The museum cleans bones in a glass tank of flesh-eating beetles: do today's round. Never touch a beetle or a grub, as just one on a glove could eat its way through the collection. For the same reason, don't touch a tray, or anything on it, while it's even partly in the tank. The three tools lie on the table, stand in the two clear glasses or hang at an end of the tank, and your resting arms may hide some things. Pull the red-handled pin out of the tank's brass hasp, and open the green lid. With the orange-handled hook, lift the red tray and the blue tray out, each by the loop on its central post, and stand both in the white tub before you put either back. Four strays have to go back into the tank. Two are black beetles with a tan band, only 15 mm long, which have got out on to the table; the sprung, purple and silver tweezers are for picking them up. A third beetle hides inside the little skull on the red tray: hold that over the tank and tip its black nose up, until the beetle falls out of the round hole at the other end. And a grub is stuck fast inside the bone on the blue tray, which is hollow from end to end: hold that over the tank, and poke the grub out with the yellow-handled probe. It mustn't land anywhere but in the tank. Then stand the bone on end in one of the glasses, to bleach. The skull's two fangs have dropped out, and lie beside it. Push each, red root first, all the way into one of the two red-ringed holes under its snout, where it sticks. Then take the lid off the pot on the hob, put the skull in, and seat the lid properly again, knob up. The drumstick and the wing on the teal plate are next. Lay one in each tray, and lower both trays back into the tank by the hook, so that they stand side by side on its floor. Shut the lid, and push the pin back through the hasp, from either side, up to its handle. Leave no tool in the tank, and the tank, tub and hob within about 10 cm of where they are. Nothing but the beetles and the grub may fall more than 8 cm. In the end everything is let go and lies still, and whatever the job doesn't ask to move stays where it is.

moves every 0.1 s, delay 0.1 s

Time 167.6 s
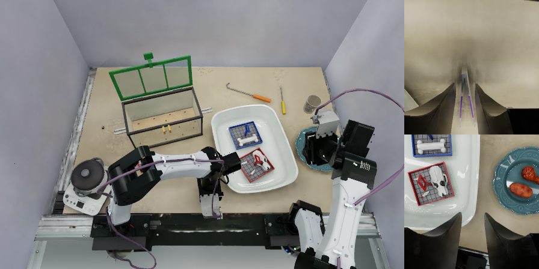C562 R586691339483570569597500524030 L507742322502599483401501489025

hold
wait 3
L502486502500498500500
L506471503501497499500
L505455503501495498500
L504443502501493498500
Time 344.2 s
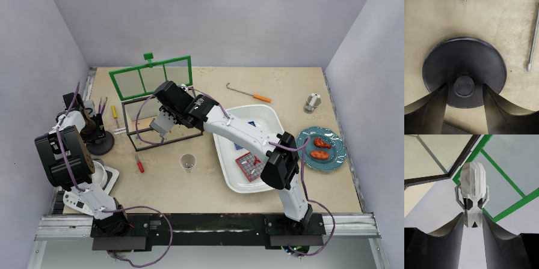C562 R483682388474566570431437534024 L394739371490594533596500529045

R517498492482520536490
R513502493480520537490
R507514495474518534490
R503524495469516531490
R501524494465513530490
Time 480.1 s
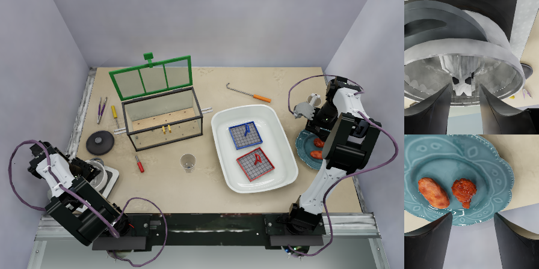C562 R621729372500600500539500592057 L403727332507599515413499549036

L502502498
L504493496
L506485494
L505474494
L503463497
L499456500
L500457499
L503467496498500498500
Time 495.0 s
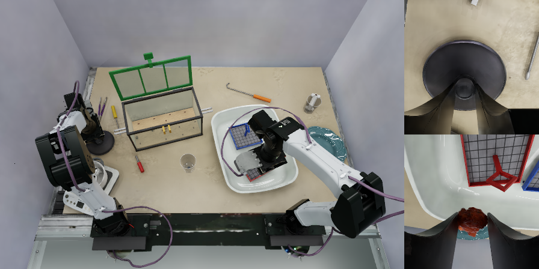C562 R561715336500600501457499590038 L394739372486593533592500539026

R474510489502494500490 L500502497
R485505497 L500502497
R492501501 L500502497
R496500500500501501490 L500502497
R497501497498501502490 L500502497
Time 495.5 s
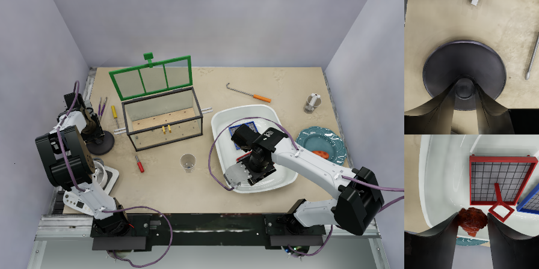C562 R553719331501600501450500587038 L394739372486593533592500539026

R497501497 L500501497
R498500497 L500502497
R498500498 L501502497
R498500498 L501502497
R497500498 L500502497
R497500498 L500502497
R497500498 L500501497
R497500498 L501502497
R497500498 L500502497
R498500498 L500502497
R498500498 L500501497
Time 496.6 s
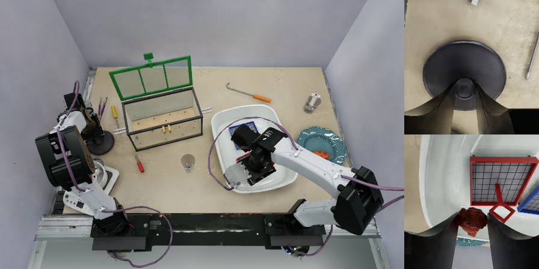C562 R553719331501600500451500587038 L394739372486593533592500539026

L500502497
L501502497
L500502497
R498509500 L501489496
R496519501501500501490 L501476495
R494528502 L502459494
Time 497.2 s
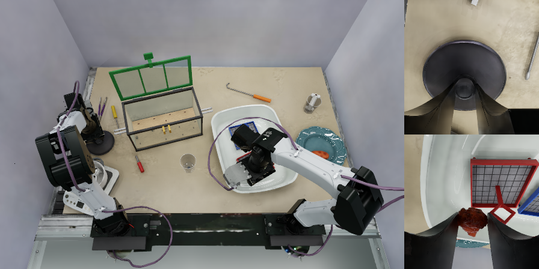C562 R553720330501600499451501587038 L394739372486593533592500539026

R492532505 L501441494
R489529512503500502490 L497421498504499501490
R489525518503499502490 L492406502507498503490
R488520520503499503490 L495409495508498503490
R489517520503499502490 L499419485505498502490
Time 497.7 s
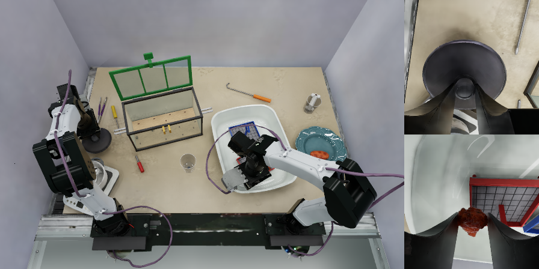C562 R552732331502600498451503587038 L395724369488595529592500540026

R492511513503500502490 L506444462501497500490
R495506507502500501490 L512461445498496499490
R498501504 L517473432500496499490
R499500502 L521481424501497498490
R500500502 L520486423502497499490
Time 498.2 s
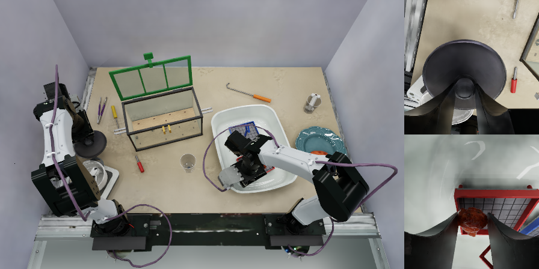C562 R549735334500600499451501587038 L399709352488596526590500543026

R500500502 L519488427503497499490
R501500502 L517490436504497500490
R501500502 L516492444504498499490
L509495464505499500490
L503497480506501500490
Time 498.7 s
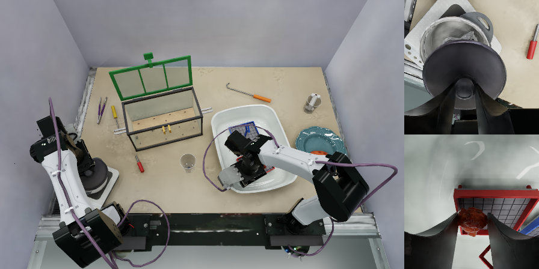C562 R549735334500600499451501587038 L405708326485596525587500550026

L498503498505502500490
L494506510504503500490
L494502514505503500490
L494497515506503501490
L493487515508502503490
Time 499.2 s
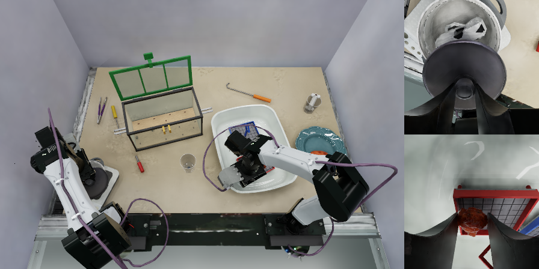C562 R549735334500600500451500587038 L405712320487596523586500551026

L493481514508500505490
L493481513508500505490
L493481513508500505490
L493481513508500504490
L493481514508500504490
L493481514508500504490
L494482513508500504490
L494482513508500504490
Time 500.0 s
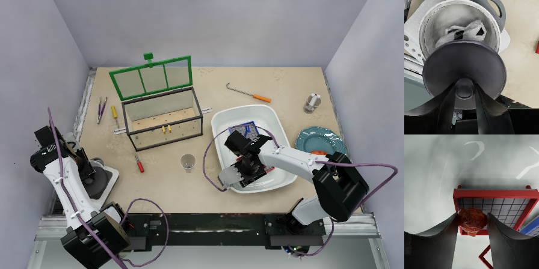C562 R549735334500600500451500587038 L405712320486596523586500551026

L494482513508500504490
L494482513508500504490
L494482513508500504490
L494482513508500504490
L495484511507500504490
L496489508505500503490
L498495504503500502490
L499497502
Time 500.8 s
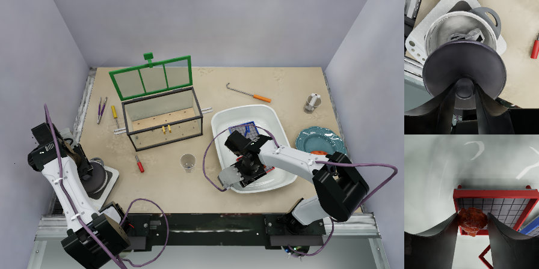C562 R549735334500600500451500587038 L404708323483595528586500552026

L499497502
L499497502
L499497502
L499497502
L499498502
L498498502
L499499502
L499499502
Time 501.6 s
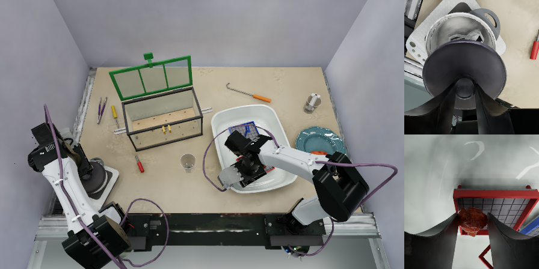C562 R549735334500600500451500587038 L403707323482594529586500552026

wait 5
R500500500500500500514
R500500500500500500512
R500500500500500500512
hold
hold
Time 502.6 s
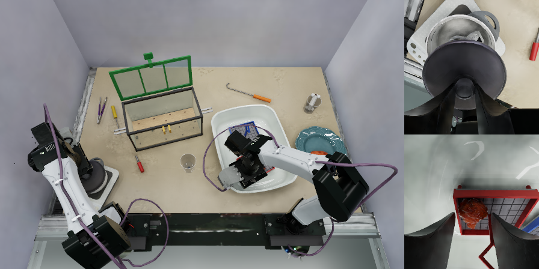C562 R549735334500600500451500587048 L403707324482594530586500552026

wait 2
R497482503502500502500 L499510501499502498490
R494463505504500504500 L497520502499503496490
R495445504504500504500 L495523504499503496490
R498432501504500504500 L495526504498503496490
R509434496 L494524502497503498490
R519441491 L492523502497502500490
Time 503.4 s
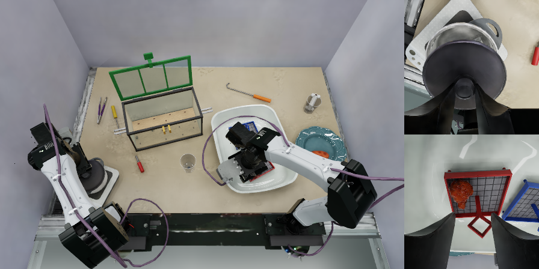C562 R546721337494600506452491587048 L401711326484594529586499551026

R531458494496504498500 L493520499497501500490
R540472499496508498500 L496519497497501500490
R554494505496514500500 L498517495497501499490
R561508510496516502500 L499516494497501499490
R569517516496519504500 L500517494497501499490
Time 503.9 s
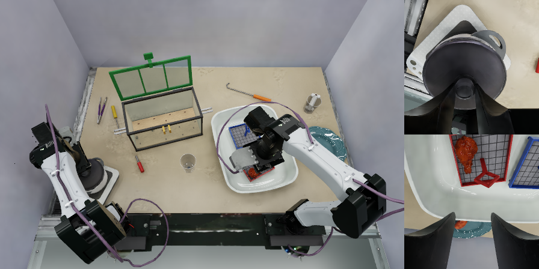C562 R560709339496600506463493593048 L399714328483594530587500550026

R572522520495520506500 L500517493497500499490
R571516531499520508500 L501510496
R571512541503519509500 L502503499498499499490
R570516542504518509500 L502501499
R569517545507518509500 L502500499
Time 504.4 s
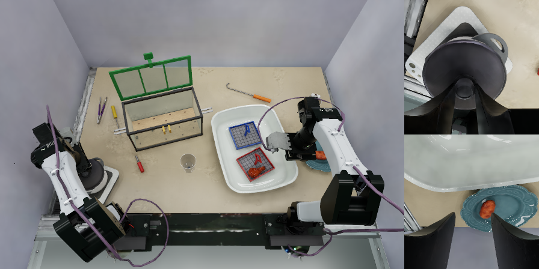C562 R593717345494600501500499600048 L398716329483594529587500550026

R559521540507515508500 L501500498
R550523535506513507500 L501501497
R534516529506508506500 L501501497
R522509525506505505500 L501501497
R510502520506502503500 L501501497
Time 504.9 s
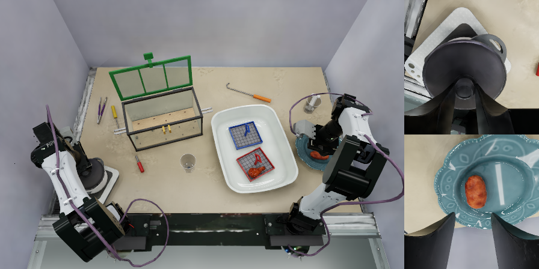C562 R615727355488599504523499597048 L398716329483594530587499550026

R504498515506501503500 L501501497
R495502506502500503500 L501501497
R490507499499501505500 L501501497
R490507498498501505500 L501501497
R491507497498502505500 L501501497
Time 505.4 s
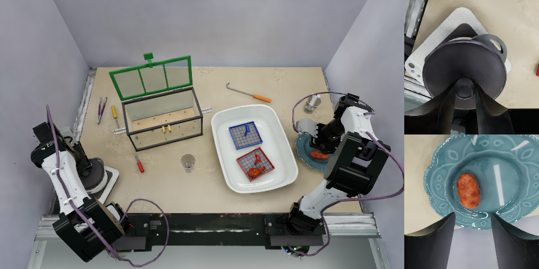C562 R617728357487599506525498597048 L398716329483594530586500550026

R493505499499501504500 L501501497
R493504500499501504500 L501501498
R493504500499501504500 L501501498
R493504500500501504500
R493504500500501504500
R493503500500501504500
R493503501500501504500
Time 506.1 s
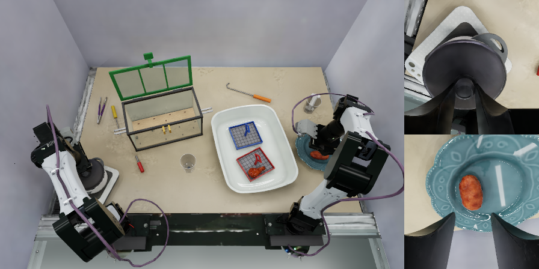C562 R617729356487599505525499597048 L399716329483594529586500550026

R494502502500501504500
R494502502500501504500
R494502502500501504500
R494502501500501504500
R494502501500501504500
R494502501500501503500
R495501501500501503500
R495501501
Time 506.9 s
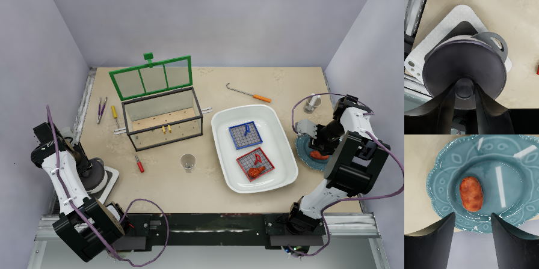C562 R616729356486599505525499597048 L399716328484594529586500550026

R495501501
R495501501
R496501501
R496501501
R497501500
R498500500
R498500500
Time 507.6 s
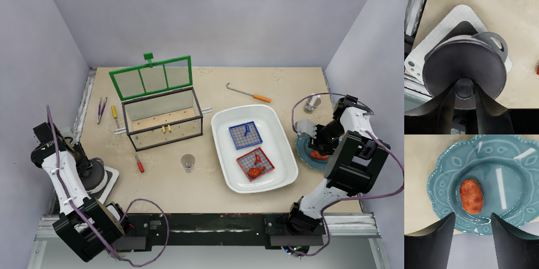C562 R615729356484599505525499597048 L399716328484594529586500550026

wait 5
L500500500500500500520
L500500500500500500520
L500500500500500500519
hold
hold
hold
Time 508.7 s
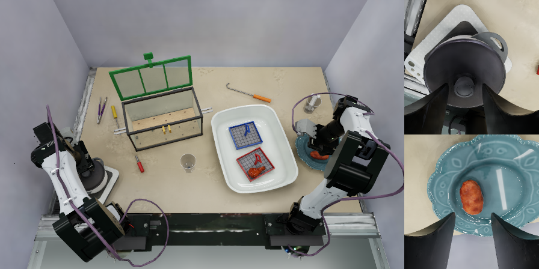C562 R615729356483598505526499597048 L399716328484594528586500550044

hold
R499504500500495499500 L502492496
R498508501501489499500 L505485492
R499515499500486498500 L505474488
R500521497500483497500 L504463487501501502500
R503525500500486497500 L503464489
R505525502501490496500 L503472489
R507523505502493496500 L504485491
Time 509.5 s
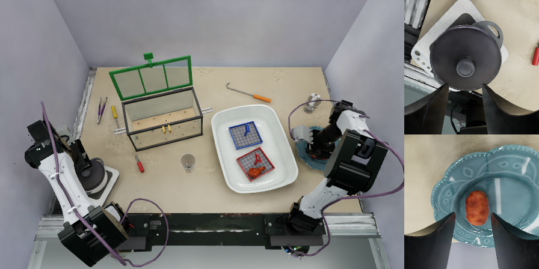C562 R613735354482598501515502599048 L400707326482594530586500550044

R507521505503495495500 L502492493
R505514505503497497500 L501494499
R503509505503499498500 L499494504501499500500
R503504505502499498500 L498494505
R503503503 L498494505
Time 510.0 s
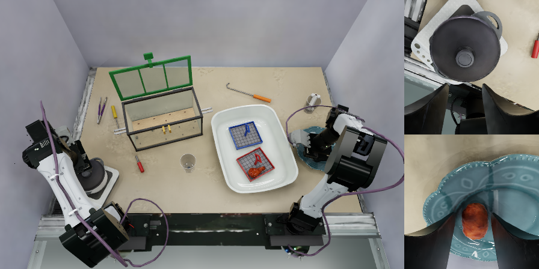C562 R613741354482598501512501599048 L401706324484595528587500550044

R502502502 L498495504
R502502502 L498495503
R502502502 L498495503
R502502502 L498495503
R502502502 L498495503
R502502502 L498495503
R502502501 L498496503
R502502500 L499497502
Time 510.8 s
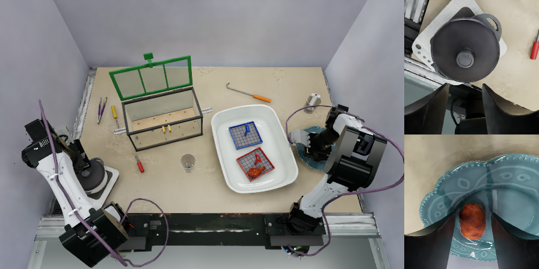C562 R614741355482598502512500599048 L401705324483594528586500551044

hold
hold
hold
R501500499500499499460
R501500499500499499460
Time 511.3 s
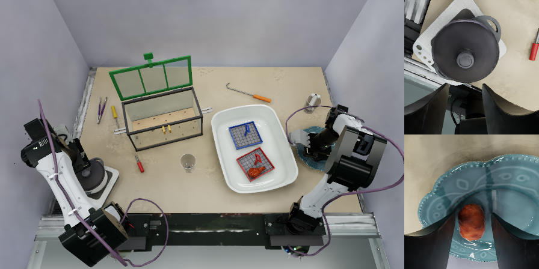C562 R614742355482598503512500599044 L401704325483594529586500551044

R501500500500499499461
R501499500500499499464
R501499500500499499464
R501499500500499499464
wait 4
R506480504502498496490 L505496502502505500500
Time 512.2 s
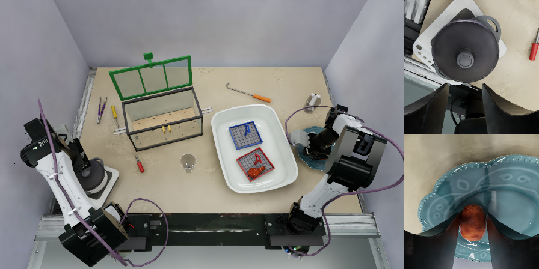C562 R614742355483598502512500599036 L401704325483594529586500551044

R510460508505497494490 L511493503505509499500
R507443506505498494490 L519492509509516500500
R504430505505501495490 L526493513513523501500
R489434500503500497490 L534489519519531502500
R474445495499499499490 L539487523522535502500
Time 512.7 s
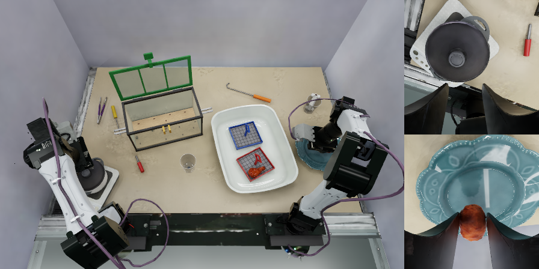C562 R616729359488599508509493599036 L405701327485592537592498540044

R455458493497496499490 L542487525523538502500
R444464495498495498490 L543486527524539502500
R438466498499495497490 L538489525522536502500
R437465501501496497490 L534490523520532502500
R436472504500497496490 L526493519516525502500
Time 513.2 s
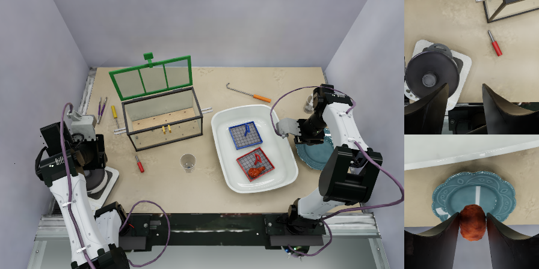C562 R596716359490599505494495600036 L419694333502578562600497500044

R434481505499498496490 L520495516513520501500
R430489509500498495490 L513500512509514500500
R427496514502498495490 L508502509506509500500
R428503515502498495490 L504501506503505500500
R430506515503498496490 L501497504502501500500
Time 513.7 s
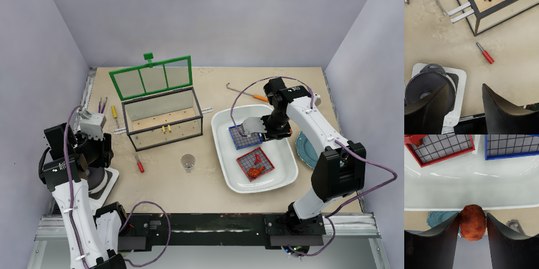C562 R566712362495600503477496597036 L423692337512572569599500484044

R441506514504500497490 L501497504
R449504515505501497490 L501497504
R466501511504502498490 L501497504503502501500
R478497507502503498490 L501497503503501501500
R491495505502504499490 L501497503
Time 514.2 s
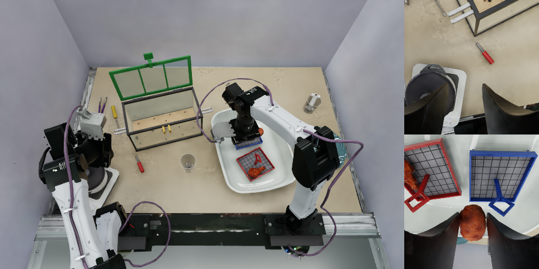C562 R544717364500600501468499595036 L423692337512572569599500483044

R497493505502505499490 L501498504
R499499500500504500490 L500498504
R498506496498504501490 L500498504
R498506496498503501490 L500498504
R499505496498503501490 L500498504
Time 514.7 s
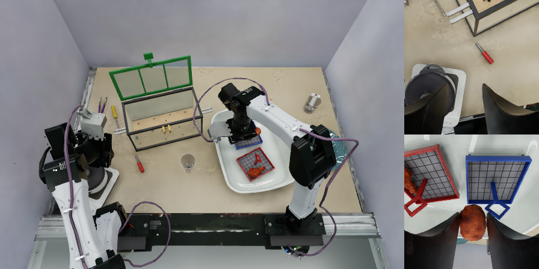C562 R542718364501600502469499595036 L424692337512572569599500483044

R499503498498503501490 L500498504
R498502498499503501490 L500498504
R498501499499503501490 L500498504
R498501499499503501490 L499498504
R498501499499503501490 L499498503
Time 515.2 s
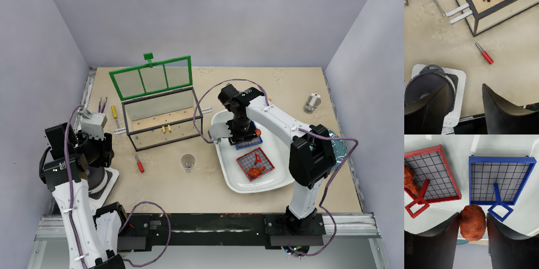C562 R543719363501600501469500595036 L424692337512572569599500483044

R498501499499503501490 L499499502
R498501499499503502490 L499499502
R498500499499503502490
R498500500500503502490
R498500499499503502490
R498500499499503502490
R499511500499505502490
R500521501500507504490
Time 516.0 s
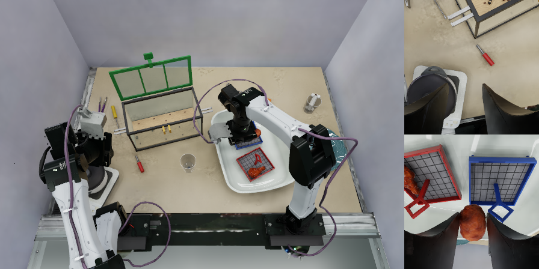C562 R543719363502600500469500595036 L424691338512571570599501483044

R500531503499505503490
R499535506500503504490
R491526519503502505490
R487519527505502506490 L502501499
R487514530505502506490 L501501499
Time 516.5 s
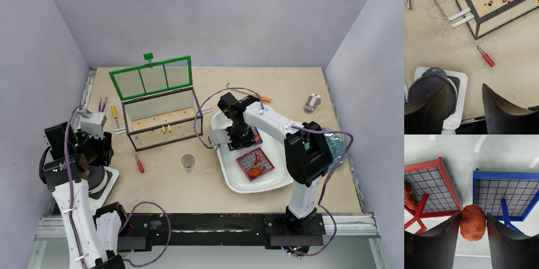C562 R543729363502600498470502595036 L423691338511570570599501483044

R489511529505502506490 L501502499
R494508517503502504490 L501502500
R499507505500501501490 L501502500
R500503501 L501502500
R501502500 L501502499
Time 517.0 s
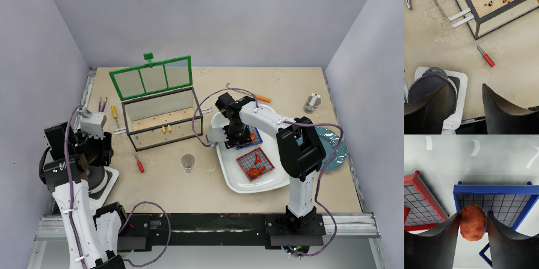C562 R541735367501600500470500596036 L423691338511570570599501483044

R502502501 L501502499
R502502501 L501502500
R502502501 L501502499
R502502501 L501502499
R502502501 L501502499
R501502501 L502502499
L502502499
L501502500
L501502500
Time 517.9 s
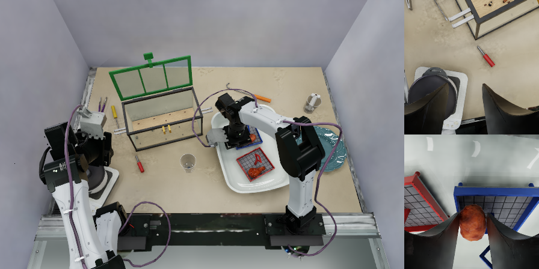C562 R541735367501600499470501596036 L423691338511570571599501483044

L501502500
L501502500
R500499501500501501514 L501502500
R500499501500501501511 L501502500
R500499501501500501511 L501502500
L501502500
L501502500
L501502500
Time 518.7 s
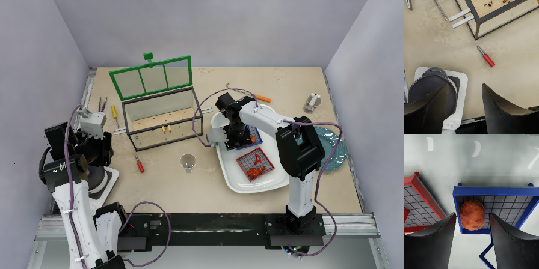C562 R541736367501600499471501596046 L423691338511570571599501483044

R498474503503501504500 L501502500
R496449507507502507500 L501502500
R495431503507501507500 L501502500
R494419499507500507500 L501502500
R501421492504503504500 L501502499
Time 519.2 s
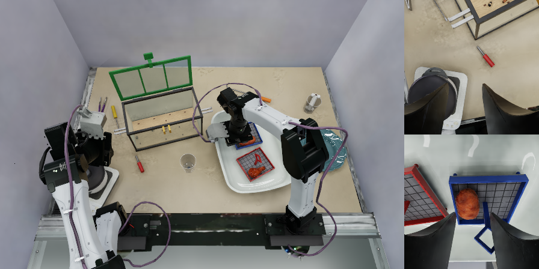C562 R540726370496600504472495596046 L424691338512570571598501483044

R509430486500507502500 L501502499
R513455489495513499500 L501502499
R513475493493518499500 L501502500
R513488500494526500500 L501502499
R512498505494531501500 L500502499
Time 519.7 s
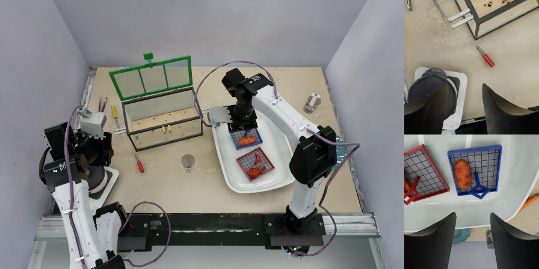C562 R541706370493599508481491598046 L424691338512570571598501483044

R509500514497537504500 L500502499
R507496522501541507500 L500502499
R507494525502544508500 L501502499
R507494524502545508500 L501502500
R506495523501545509500 L501502499
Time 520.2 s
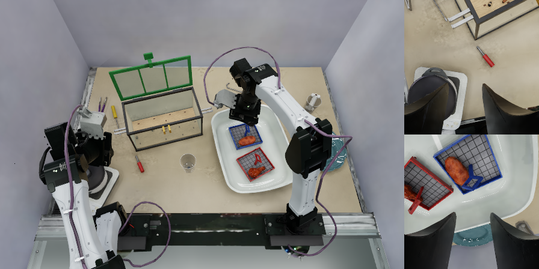C562 R546707377492599508524494597046 L424691338512570571598501483044

R506496522500545509500 L500502499
R507496520499545509500 L500502499
R508496518498546508500 L500502499
R508496517497546509500 L500502500
R507495517498546509500 L501502500
